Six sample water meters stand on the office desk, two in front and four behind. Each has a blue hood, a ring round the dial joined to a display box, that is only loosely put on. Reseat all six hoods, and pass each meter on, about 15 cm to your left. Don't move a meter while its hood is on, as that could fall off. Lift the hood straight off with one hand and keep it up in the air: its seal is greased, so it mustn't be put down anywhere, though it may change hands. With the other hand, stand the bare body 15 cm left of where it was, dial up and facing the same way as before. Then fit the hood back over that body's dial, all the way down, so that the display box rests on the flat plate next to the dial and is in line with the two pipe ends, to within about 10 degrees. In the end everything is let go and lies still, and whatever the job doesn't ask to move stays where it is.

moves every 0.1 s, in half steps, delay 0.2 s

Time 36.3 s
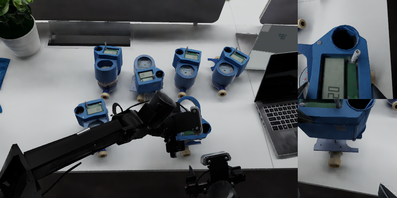C560 R549687299484559579598500519088 L534677322569569524510523403069

L445494479495490497490
L444496481494488498490
L435498475494488498490
L428498471492488497490
L428498471492488497490
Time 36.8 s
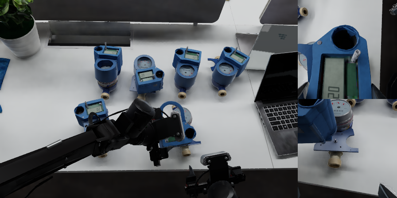C560 R549687299484559579598500519088 L520674316569567526517519403069

L429500469491488499490
L430502468491488499490
R497500512498498499500 L429504467491488499490
R495500523497498498500 L426504467490488501490
R491496530496494500500 L429504467490488501490
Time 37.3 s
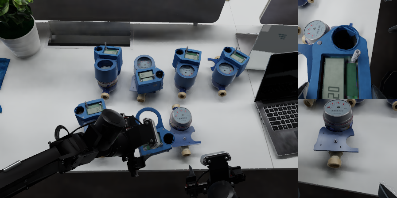C560 R549687299485559579598500519088 L504671309569566530527515405069

R485494543493490500500 L429506467490490501490
R482494555489488498500 L427508466488490500490
R479492560489486498500 L429508467488488500490
R477492566489484498500 L434508465488490500490
R477494570489484498500 L438508468489490502490
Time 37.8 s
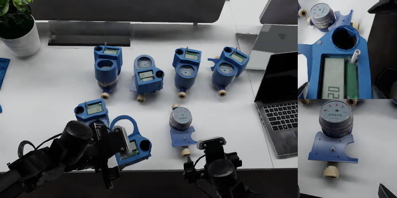C560 R547688310484566573597499523088 L487669301568565533535510407069

R477494570489484498500 L441510470489492502490
R479494563489486498500 L454512476489494502490
R483494553491488499500 L467514481491496504490
R486496541492490497500 L476514485493498503490
R490498531492492497500 L481514488493498503490
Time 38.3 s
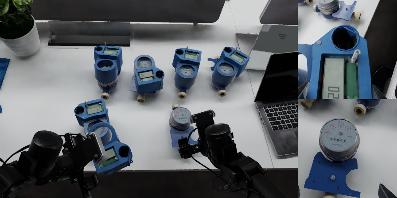C560 R543687326479573565595500531088 L475667296567566535542505409069

R492500521494492498500 L485514490493498503490
R495500516496494500500 L493514493495500504490
R494500513496494500500 L496514495
R494500513496496500500 L498514496
R494500513496496500500 L498514496
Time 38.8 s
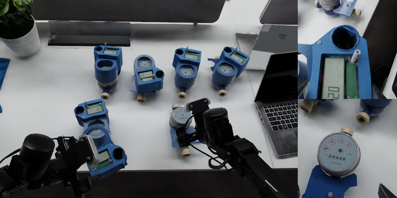C560 R542686332478576561594499535088 L473667294567566535543504410069

R495500511496496500500 L499512497
R495500511496496500500 L499514497
R496500507 L499510497
L498506499
hold
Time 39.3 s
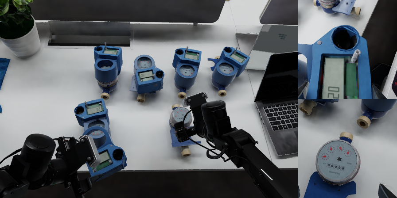C560 R541687336478578559593499536088 L473668294566567534543504410069

R498500496
R498500496
hold
hold
hold
hold
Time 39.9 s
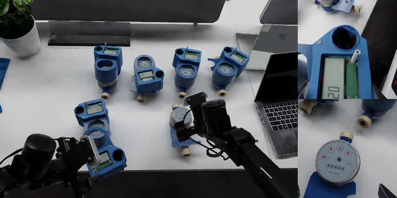C560 R541687335477578558593500537088 L473669294566567534543504410069

R493512507
R489528517
R483548527502498501500
R481558530
R481556530
R482550529
R487542525
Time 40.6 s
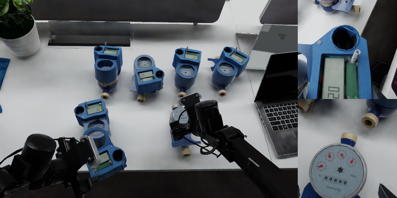C560 R538697340477578557593500538088 L473669294566567534543504410069

R490536520
R494524513
R495516508
R498508503500500500470
R499506502500500500470
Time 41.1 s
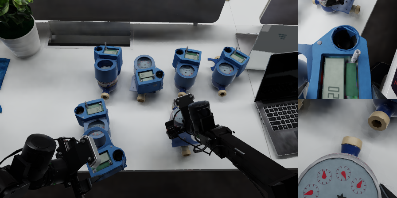C560 R536704344476578558592500538088 L473669294566567534543504410069

R497504501499500502481
R497504501499500502481
R498504499499500502481
R494486510507500504490
R490468520513500506490
R482436524516500508490
R473406528518500509490
R445408527520500510490
R421420531523502512490
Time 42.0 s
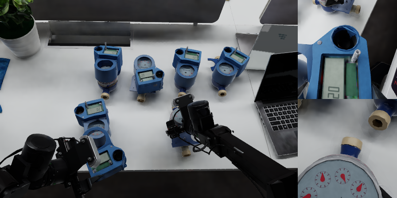C560 R535703344477580556592500539078 L473669294566567534543504410069

R410440526519502512490
R411454524514502511490
R416452525515506510490
R418448529518508509490
R415446529519506512490
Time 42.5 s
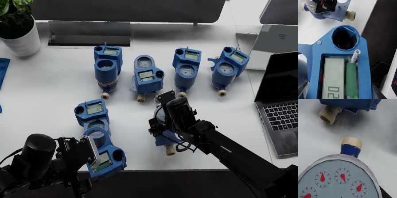C560 R518699343474579556591501541078 L473669294566567534543504410069

R414446528519506512490
R422448526517506511490
R436458526519508512490
R450470527519508512490
R473484528520508510490
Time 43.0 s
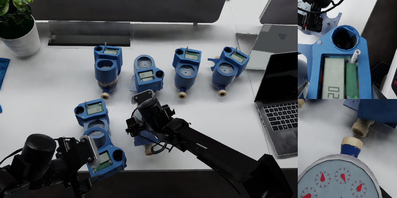C560 R501699343473578556591501541078 L473669294566567534543504410069

R486488529520508510490
R498492522515506507490
R503498514509506501490
R502498511504504500490
R505502510
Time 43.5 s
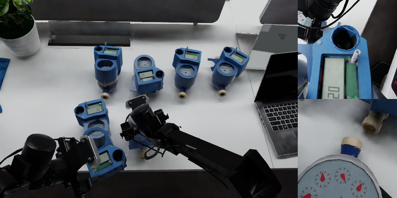C560 R499704342475578557591500540078 L473669294566567534543504410069

R505502510504504500514
R502500511504504500510
R504500509503504499509
R504498505
R504498505
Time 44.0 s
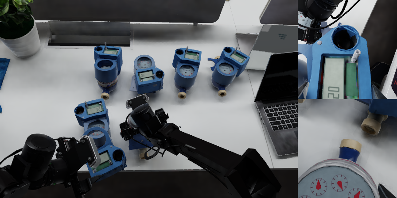C560 R499705343475577558592500540087 L473669294566567534543504410069

R505500503
R504500500
R506488494
R507476488
R508462484
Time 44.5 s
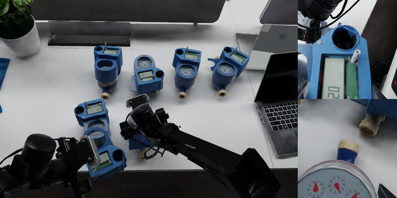C560 R499705344476577559592499539087 L473669294566567534543504410069

R509458482
R511452476
R513444473
R512448474
R509456478
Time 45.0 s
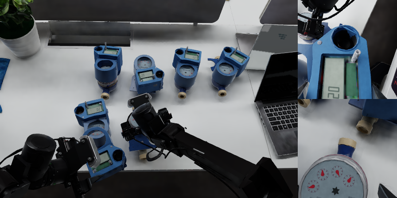C560 R501695339476577559592499539087 L473669294566567534543504410069

R506476487
R503488495
R501496498
R500496500
R500496500
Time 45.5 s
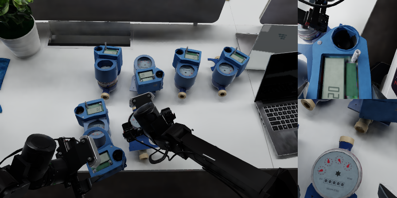C560 R502690336476577559592499538087 L473669294566567534543504410069

R500496500
R500496500
R500496500
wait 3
R512496489
R524494477
R539492461
R550492451
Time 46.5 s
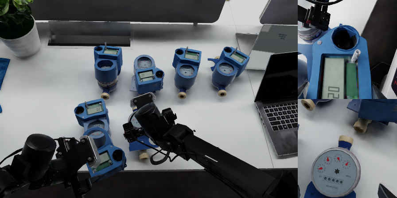C560 R504688334476577559592500538087 L473669294566567534543504410069

R541494462
R541496462
R548498454
R552494452
R552494452
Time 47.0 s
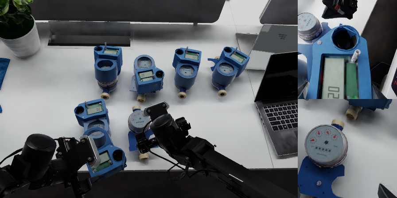C560 R515685324475577560592500538087 L473669294566567534543504410069

R555496447
R541500462
R533502471 L513496513
R531504470 L526490523500504500490
R523504479 L542478543501506498490
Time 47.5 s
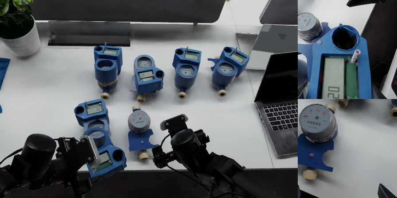C560 R525682314475576560592500538087 L473669294565568533542503410069

R510506492 L552468552502508497490
R503510499 L544474542504508498490
R501510498 L543488541504512498490
R501510498 L548500547501518498490
R501508498 L553506550501520498490
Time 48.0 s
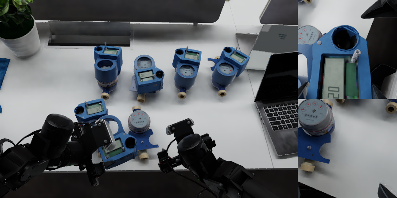C560 R527681312475576560592500538087 L482667304566569529538502407069

R500506500 L543510544503520499490
L534512533503520499490
L526512526503518499490
L523508519502516497490
L519504515502514497490
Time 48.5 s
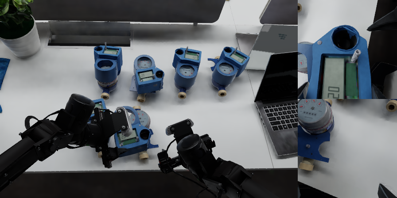C560 R528682312476577559592500538087 L491672314568571518524501403069

L514504509502510497490
L510504504502506497490
L508506503
L506510502499504497490
L506514502
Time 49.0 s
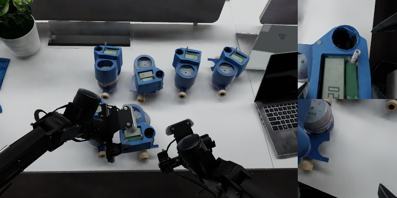C560 R528683312476577559592499538087 L494674317570570515519502402069

L507510500
L506504499
L504498498
L502498497
L502498497
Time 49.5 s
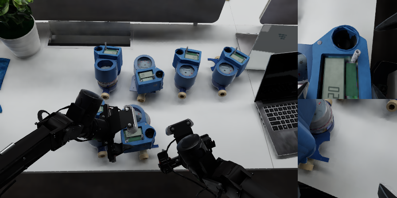C560 R528683312476577559592500538087 L494677317570570515519502402069

L502498497
hold
hold
hold
L508502510500502500490
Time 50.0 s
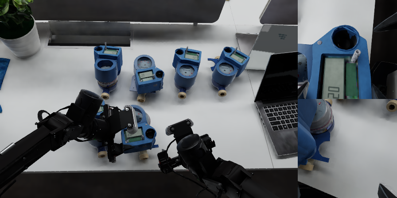C560 R528683312476577559592500538087 L494677317571570514518501402069

L518506521
L522512526
L520512524502502501490
L518510521
L514508516
L508508510
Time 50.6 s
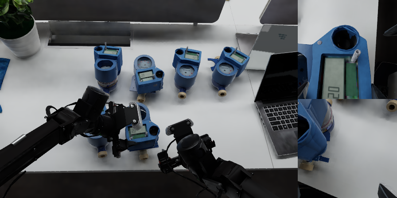C560 R528683312476577559592500538087 L498680322570570512516501401069

L504510505
L503512502
L503518499
L501518498
L500510500
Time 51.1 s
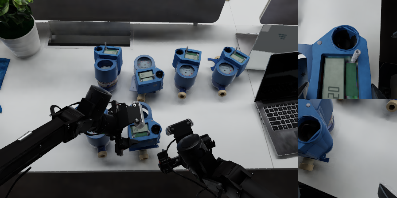C560 R528683312476577559592500538087 L499682323570570513516501401069

hold
hold
hold
L500506500
L501510498502498501490
L501516498
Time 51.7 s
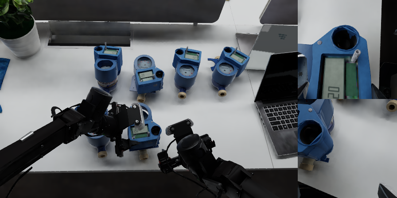C560 R528683312476577559592500538087 L499684323571570513516502401069

L500516500
L499514502
L498516499
L499522494
L500528493
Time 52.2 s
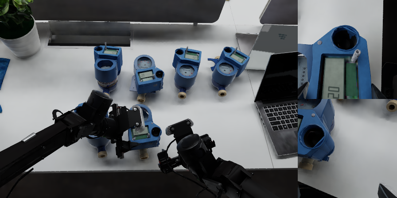C560 R528683312476577559592500538087 L499686323571569515517504401069

L499528494
L496530495495500504490
L494528494494498506520
L494528494496498507520
L492526495495498508516
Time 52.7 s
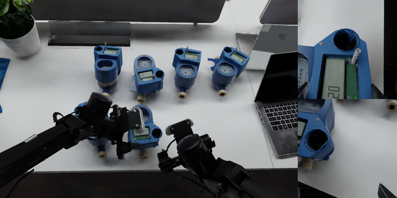C560 R528683312476577559592500538087 L500688323573567515516504401072

L493512500498498506500
L493512500498496506500
L493510500498496506500
L494510501497498505500
L489496498
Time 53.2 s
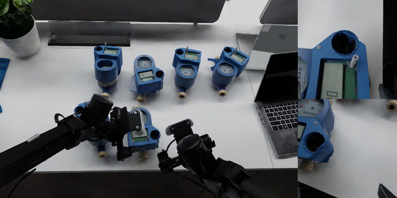C560 R528683312476577559592500538087 L499690322571569514516504401087

L483480497
L474460493
L467450493
L466456490
L470464488
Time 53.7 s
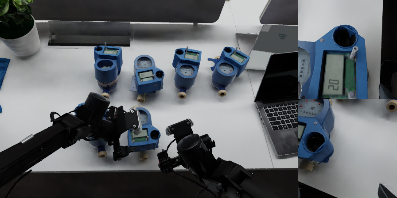C560 R528683312476577559592500538087 L495685321570570514517503401087

L482480491
L494488494
L500494496
L502494497
L501494498
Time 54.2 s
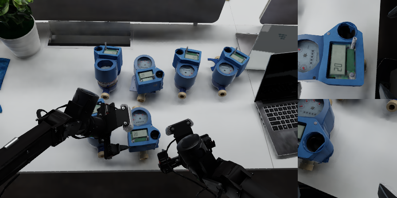C560 R528683312476577559592500538087 L491682321569571513517502401087

L501494498
L501494498
hold
hold
hold
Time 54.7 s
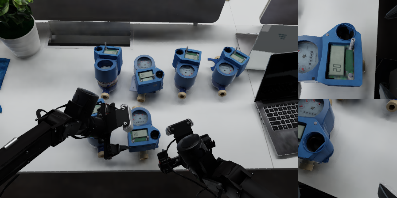C560 R528683312476577559592500538087 L491681320570570513516502401087

hold
L495500511500492500500
L492498523500486500500
L485498543501474498500
L479498560503466499500
L474498571501460498500
L472500574500456500500
L470498578500454500500
